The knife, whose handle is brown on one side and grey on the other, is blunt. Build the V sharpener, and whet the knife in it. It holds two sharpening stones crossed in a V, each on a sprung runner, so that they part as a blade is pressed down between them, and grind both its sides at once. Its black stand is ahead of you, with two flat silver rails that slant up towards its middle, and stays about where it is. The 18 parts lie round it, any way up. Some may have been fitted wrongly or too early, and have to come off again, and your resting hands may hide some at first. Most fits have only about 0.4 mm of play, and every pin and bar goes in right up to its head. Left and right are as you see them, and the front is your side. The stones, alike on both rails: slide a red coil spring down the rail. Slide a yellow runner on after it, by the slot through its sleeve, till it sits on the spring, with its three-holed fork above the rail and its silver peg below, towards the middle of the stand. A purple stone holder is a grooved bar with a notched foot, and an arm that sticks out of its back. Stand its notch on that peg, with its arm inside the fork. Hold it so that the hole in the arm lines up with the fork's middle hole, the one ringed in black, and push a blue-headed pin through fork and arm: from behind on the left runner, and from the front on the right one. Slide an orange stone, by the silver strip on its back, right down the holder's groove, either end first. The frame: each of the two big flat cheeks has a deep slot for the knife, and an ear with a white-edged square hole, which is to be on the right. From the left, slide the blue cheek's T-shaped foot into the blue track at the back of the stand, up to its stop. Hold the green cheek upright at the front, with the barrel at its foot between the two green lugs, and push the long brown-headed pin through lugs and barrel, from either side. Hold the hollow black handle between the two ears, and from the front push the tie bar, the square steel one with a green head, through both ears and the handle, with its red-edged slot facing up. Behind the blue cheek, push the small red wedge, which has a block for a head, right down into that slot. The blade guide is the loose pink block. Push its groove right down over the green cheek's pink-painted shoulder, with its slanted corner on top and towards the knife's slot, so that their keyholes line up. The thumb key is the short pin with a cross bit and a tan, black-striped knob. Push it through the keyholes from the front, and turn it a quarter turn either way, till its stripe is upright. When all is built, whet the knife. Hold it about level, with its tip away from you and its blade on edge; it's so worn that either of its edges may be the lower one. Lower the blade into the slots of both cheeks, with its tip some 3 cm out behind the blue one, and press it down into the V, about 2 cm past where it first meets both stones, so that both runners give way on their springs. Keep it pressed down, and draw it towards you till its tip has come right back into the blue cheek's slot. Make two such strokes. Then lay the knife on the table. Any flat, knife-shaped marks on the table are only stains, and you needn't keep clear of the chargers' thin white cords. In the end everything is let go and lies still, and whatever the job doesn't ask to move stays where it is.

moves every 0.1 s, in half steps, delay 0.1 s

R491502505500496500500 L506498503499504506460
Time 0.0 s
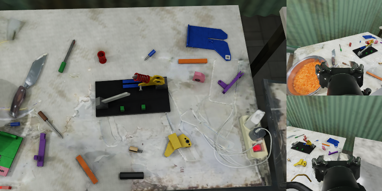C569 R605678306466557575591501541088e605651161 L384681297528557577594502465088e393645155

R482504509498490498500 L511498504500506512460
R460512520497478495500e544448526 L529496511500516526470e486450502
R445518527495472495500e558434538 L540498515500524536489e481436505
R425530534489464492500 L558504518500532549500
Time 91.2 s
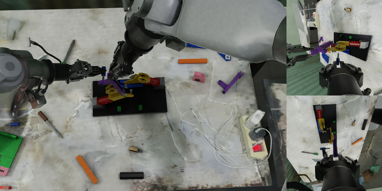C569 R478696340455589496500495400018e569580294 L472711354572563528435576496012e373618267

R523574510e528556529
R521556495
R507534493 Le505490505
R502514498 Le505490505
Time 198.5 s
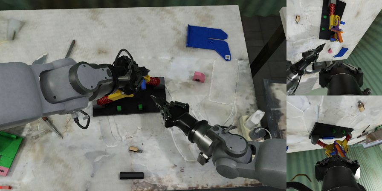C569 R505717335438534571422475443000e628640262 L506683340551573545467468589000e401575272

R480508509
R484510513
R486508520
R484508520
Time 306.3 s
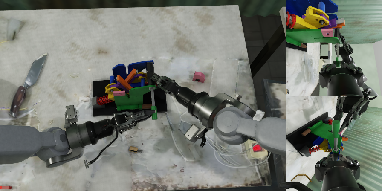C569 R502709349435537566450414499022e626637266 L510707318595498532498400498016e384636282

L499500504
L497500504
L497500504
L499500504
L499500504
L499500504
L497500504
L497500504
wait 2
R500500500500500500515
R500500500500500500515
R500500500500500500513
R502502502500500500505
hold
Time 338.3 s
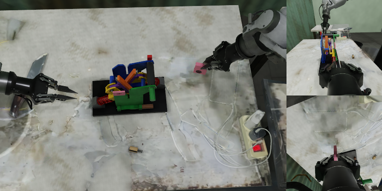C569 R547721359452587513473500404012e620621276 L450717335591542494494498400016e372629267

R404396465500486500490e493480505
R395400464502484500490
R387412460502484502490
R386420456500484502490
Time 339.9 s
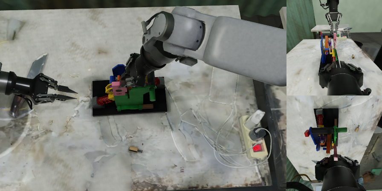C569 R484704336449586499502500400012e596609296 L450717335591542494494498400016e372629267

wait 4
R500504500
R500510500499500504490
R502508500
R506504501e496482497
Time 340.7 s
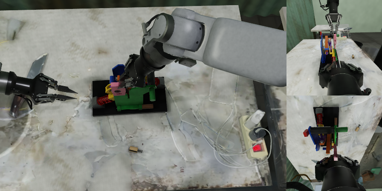C569 R483705336448585498502500400012e596610296 L450717335591542494494498400016e372629267

Re490474498
R502500502
hold
R500500500
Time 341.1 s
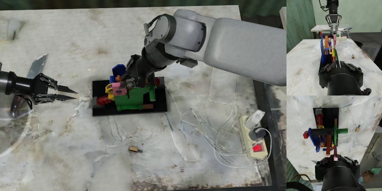C569 R484706336448585498502499400012e595607296 L450717335591542494494498400016e372629267

R500500500
R500502500e490482500
Re490480500
R502502502
R502504502
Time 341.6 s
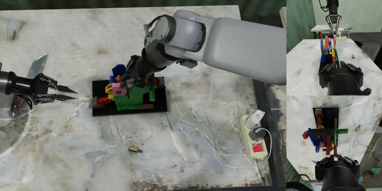C569 R484706336447585498502499400012e594605296 L450717335591542494494498400016e372629267

R500504500
R500506500
R500508500
R500506500e492490501
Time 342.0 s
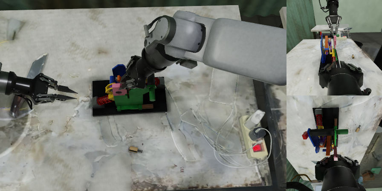C569 R484707336447585498502499400012e594605296 L450717335591542494494498400016e372629267

Re494488501
hold
hold
hold
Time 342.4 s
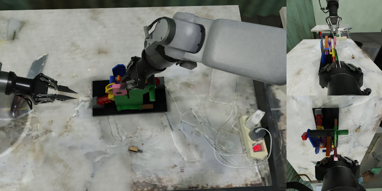C569 R484708336447585498502499400012e593604297 L450717335591542494494498400016e372629267

R498506500
R498516500
R498522500
R498522500
R498514500
R500510500
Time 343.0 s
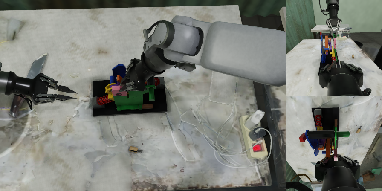C569 R483711336448585499502499400012e592606297 L450717335591542494494498400016e372629267

R500508500
R498510500
R498506500
R500504500
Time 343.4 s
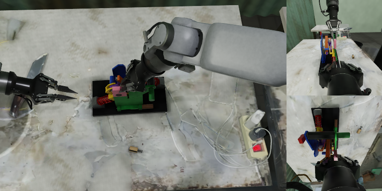C569 R483712336447585499502499400012e592606298 L450717335591542494494498400016e372629267

R500504500
R500504500
R500504500
R500504500
R500504500
R500504500
R500504500
R500504500
R500504500
R500504500
R500504500
R500504500502498500514
R500504500502498500510
R500504498500500500507
hold
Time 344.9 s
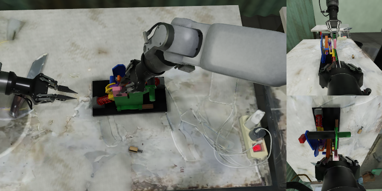C569 R483713337447585499503501400020e592606298 L450717335591542494494498400016e372629267

hold
hold
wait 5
R508488501
R514476502
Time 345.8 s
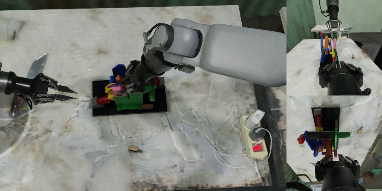C569 R483713336447585499503500400021e593606297 L450717335591542494494498400016e372629267

R525456498500502500519
R532446491500502498519
R546456455500510498513
R554474420502516500500
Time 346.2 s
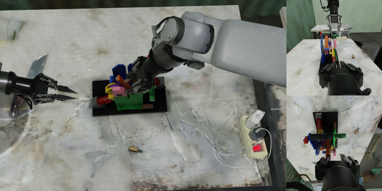C569 R489705335448585500499500400037e598603292 L450717335591542494494498400016e372629267

R551520389500518500500
R541554377498518500500
R531586379498518500500
R521600388498516502500e530542481
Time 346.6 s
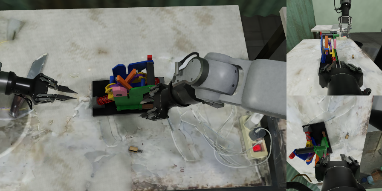C569 R500710317449585510484502401039e613607280 L450717335591542494494498400016e372629267

R509604402496514501500e507542505
R503602421496512499500
R495588444496508499500
R492574462498504502500
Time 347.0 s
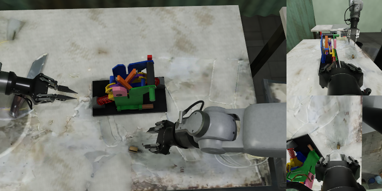C569 R502730300450585515473501404039e616616280 L450717335591542494494498400016e372629267

R493550483
R497536491498502500500
R498516502
R500506502
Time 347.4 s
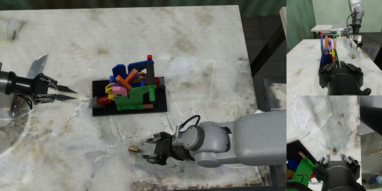C569 R500740296449585515471500404039e613622284 L450717335591542494494498400016e372629267

hold
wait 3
R495510505
R489518506
R483532507500500498500
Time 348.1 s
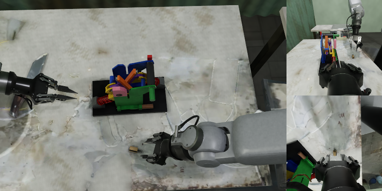C569 R500741297449585515471500404039e612623286 L450717335591542494494498400016e372629267

R476540508
R479538506
R483532507
R489520506
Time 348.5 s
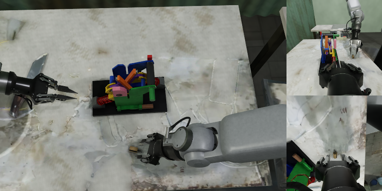C569 R496748298450585515471500404039e606628291 L450717335591542494494498400016e372629267

R493512503
R498506502500502498462
R498502502500500498462
R498500500500500500473
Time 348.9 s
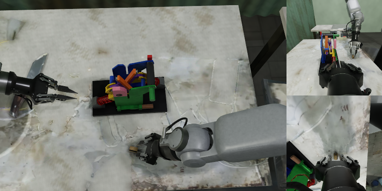C569 R494751299451586516471501404022e604630293 L450717335591542494494498400016e372629267

R500500500500500500485e507506495
R500500500500500500485
R500498500500500500485
hold
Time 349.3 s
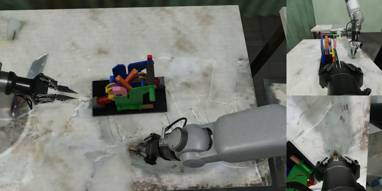C569 R494751298451586516471501404016e604631293 L450717335591542494494498400016e372629267

hold
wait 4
R500488500 L507496493495498503516
R500476500 L514492488489496504516
R502454500501496504490 L537476472477494502512
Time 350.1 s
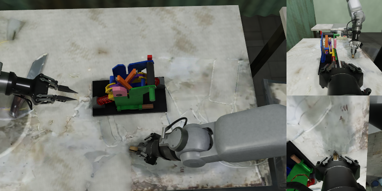C569 R495749298451586516471501404016e605630292 L451717335590543494496495400025e372628266

R504440499501492506490 L553466460469492505500
R516422501501478508490 L573454443460492507500
R524410500500466512490 L586444434456490507500
R539406511502458511490e555444428 L594442427454488508500
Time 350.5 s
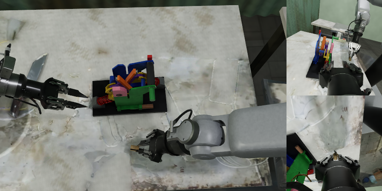C569 R496736297445583508483499401016e612621285 L461710327588546490505470405032e371623263

R545410510503452507490e541454438 L594444425454488510500
R548416516504448499490 L596448423456488511500
R550422517503446492490 L598452423458490511500
R546434516503450484490 L598462425460490511500
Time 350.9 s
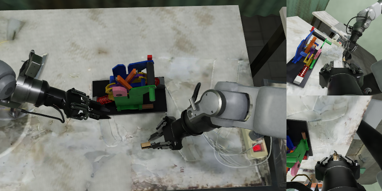C569 R505718296444581486521498402016e618610276 L480700313586548484519441422032e371617262

R540444517505456481490 L597470433466492510500
R528454513505466483490e470464519 L581484443474496508500
R524464512503474482490e473472518 L567492453481498507500
R515478507502484486490 L546500469487498506500e532462536
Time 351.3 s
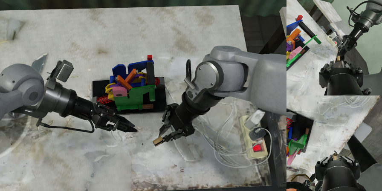C569 R513708297461588473548494413016e612601278 L497695302584550479528426439032e374613266

R507484507503490492490 L530502479491500503500e533456532
R503494505501494496490 L510508490
R499496506 L503506494
R499500504
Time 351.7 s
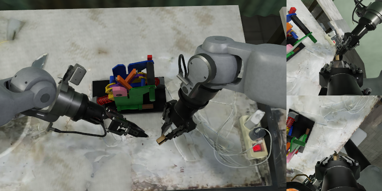C569 R515705298467590471554493416016e609598280 L502696299584550477530423443032e378608271

hold
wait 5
L509506495
L517512493
L529520485
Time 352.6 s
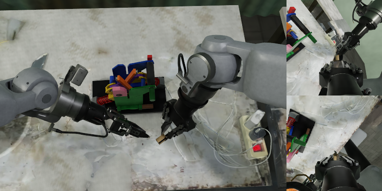C569 R515705298468590471554493416016e609598280 L503696298584550477530424443032e380608272

L537524484e534488536
L535522484e536486537
L525522486
L518514491
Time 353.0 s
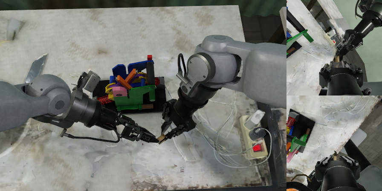C569 R515705298468590471554493416016e609598280 L510701296584550477530423443032e384607278

L514510492
L509504497500500498467
L502500498500500498467e507494505
L500500500500500500478e508492503
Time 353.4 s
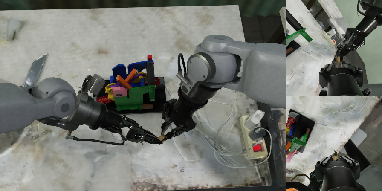C569 R515705298468590471554493416016e609598280 L512702295584550477530423443019e386608280

L500498498500502500484
L500498498500502500484
L500498498500500500484
hold
hold
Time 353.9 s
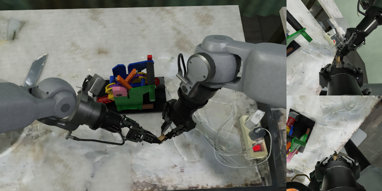C569 R515705298468590471554493416016e609597281 L512702295584550477530424443016e387607281

hold
hold
R500500500500502500514
R502500500500502500514
R500500500500500500512
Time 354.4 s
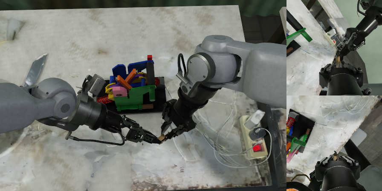C569 R515705298468590471554493416021e609597281 L512702295584550477530423443016e387607281

hold
hold
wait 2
R504486503
R509474508
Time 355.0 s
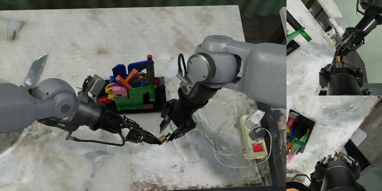C569 R515705298468590471554492416028e609597280 L512702295584550477530423443016e387607281

R513456516
R517444521
R513452520
R508468515
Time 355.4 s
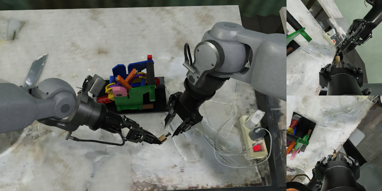C569 R518697301468590471554492416028e610595277 L512702295584550477530423443016e387607281

R503486505
R502494502
hold
hold
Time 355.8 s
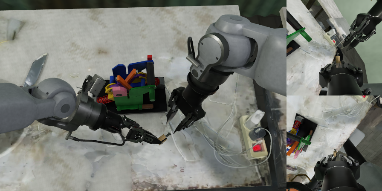C569 R519694302468590471554492416028e611594276 L512702295584550477530423443016e387606280

hold
R503494509502506500484 L495504505499496506490
R507490517502512498484 L490506509500492510490
R508508538504528499488 L480510511504482523490
R507526554507542497500 L471516513506474534490
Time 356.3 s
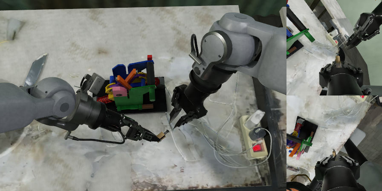C569 R520693305466591475548493413015e612595275 L511703297581555482538426445016e387604279

R506554560507552497500 L461516516511466542490
R500576561508556499500 L452522522512458549490e522428479
R499596553506556503500 L448522522514456549490e536432494
R496602548503554505500 L447526523516456547490
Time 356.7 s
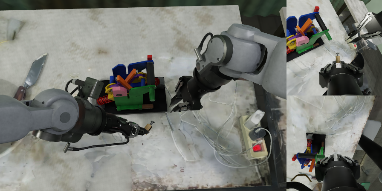C569 R520705319461592495512500401013e615600274 L501708305561579509574448457016e389593275

R495608544501552506500 L449526528519454544490
R493610541503550509500 L450524532521454544490
R496610538502546511500 L457522535520460538490e568520566
R497606532500540510500 L465522539519464532490e559548571
